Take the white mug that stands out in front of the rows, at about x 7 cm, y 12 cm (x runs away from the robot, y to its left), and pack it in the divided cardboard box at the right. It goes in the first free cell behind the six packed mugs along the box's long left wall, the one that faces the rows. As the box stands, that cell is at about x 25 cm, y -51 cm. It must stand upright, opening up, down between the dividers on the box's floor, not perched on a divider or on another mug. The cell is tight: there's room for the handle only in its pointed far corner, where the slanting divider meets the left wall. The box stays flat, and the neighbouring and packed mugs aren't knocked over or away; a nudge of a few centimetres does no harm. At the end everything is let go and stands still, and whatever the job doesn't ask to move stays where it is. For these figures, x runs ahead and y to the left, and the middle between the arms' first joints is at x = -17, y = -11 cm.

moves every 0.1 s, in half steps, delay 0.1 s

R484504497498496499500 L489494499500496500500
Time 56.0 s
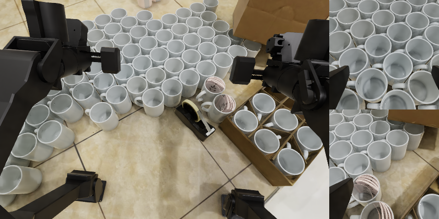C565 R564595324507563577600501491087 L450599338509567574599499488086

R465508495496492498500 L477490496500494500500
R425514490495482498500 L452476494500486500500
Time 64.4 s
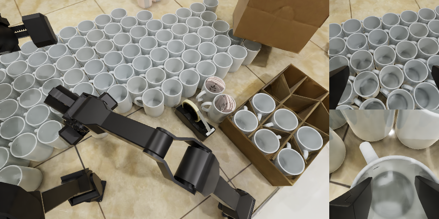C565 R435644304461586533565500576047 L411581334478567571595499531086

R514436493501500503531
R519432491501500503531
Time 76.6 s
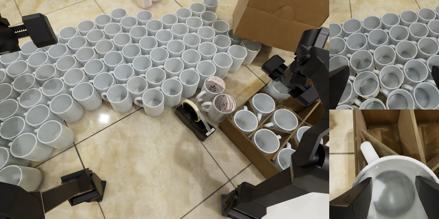C565 R611635334542586530557501418048 L411581334478567571595499531086

R500522500500500500530
R500522500500500500530
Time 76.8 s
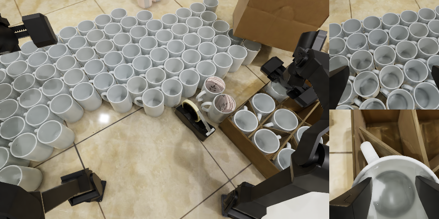C565 R611637334541586530557501418048 L411581334478567571595499531086

R500520500502500501530
R501522498500500500530
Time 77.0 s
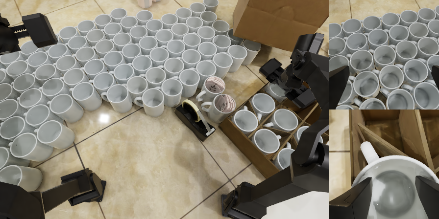C565 R611639334541586530557501418048 L411581334478567571595499531086

R500522500500500500530
R500522500500500500530
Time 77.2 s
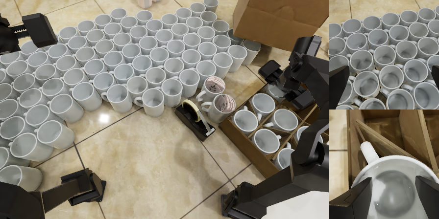C565 R611642334541586530557502418048 L411581334478567571595499531086

R499518502500500500530
R499510502500500500530
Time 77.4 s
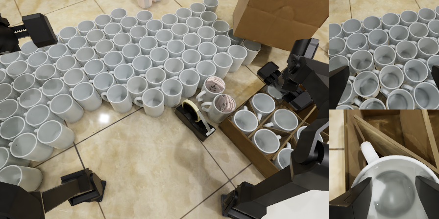C565 R611643334542586530557502418048 L411581334478567571595499531086

R501504498500500500530
R501504498500500500530
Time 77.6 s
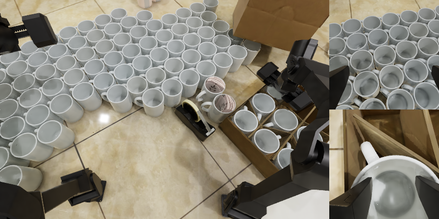C565 R611643334542586530557502418048 L411581334478567571595499531086

R501504498500500500530
R500504500500500500530
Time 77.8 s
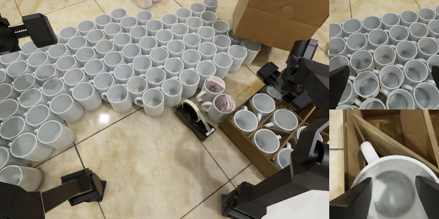C565 R611643334542586531557502418048 L411581334478567571595499531086

R498506499500500500530
R500502500500500500530
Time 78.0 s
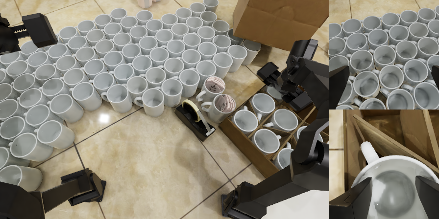C565 R611643334542585531557502418048 L411581334478567571595499531086

R501502498500500500530
R501502498500500500530
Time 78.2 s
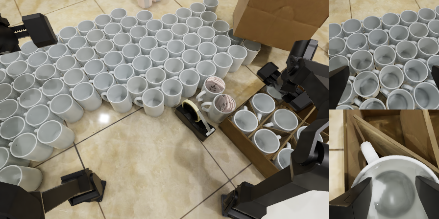C565 R611643334542585531557502418048 L411581334478567571595499531086

R500502500499500502492
R500502500499500502492
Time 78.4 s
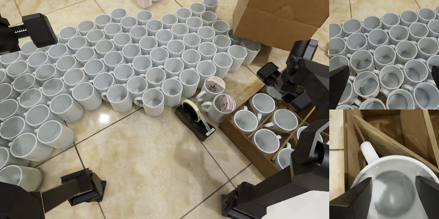C565 R611643334542585531557502418047 L411581334478567571595499531086

R500502500500500500495
hold
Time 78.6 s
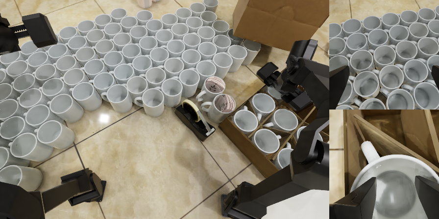C565 R611644334542585531557502418039 L411581334478567571595499531086

hold
hold
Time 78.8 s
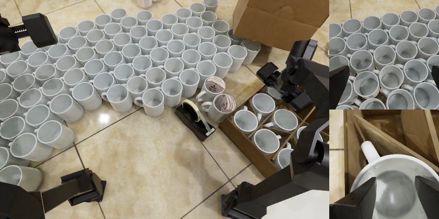C565 R611644334542585531557502418039 L411581334478567571595499531086

R493488497
R490478493
R482452487
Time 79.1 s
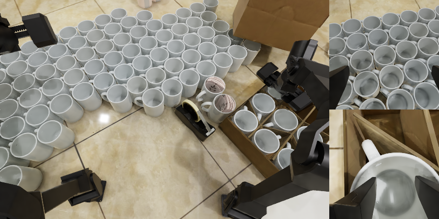C565 R610642333541586530557502418040 L411581334478567571595499531086

R479432484
R483416490
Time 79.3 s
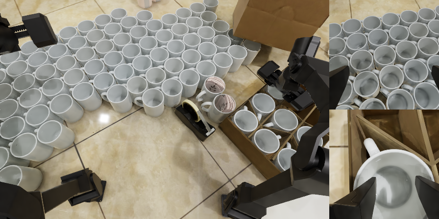C565 R608638332541586530557501418040 L411581334478567571595499531086

R494412495
R499426497500500500540
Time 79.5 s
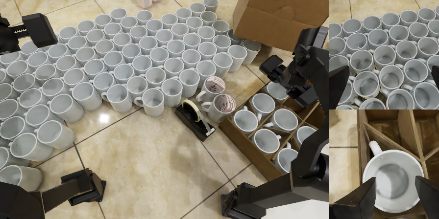C565 R607629331541586531557502418040 L411581334478567571595499531086

R500446500500500500540
R501472503501500498531
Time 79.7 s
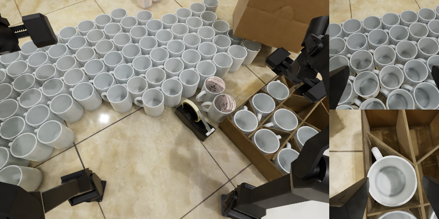C565 R607621331542586531557502418076 L411581334478567571595499531086

R499490502500500500510
R500498500
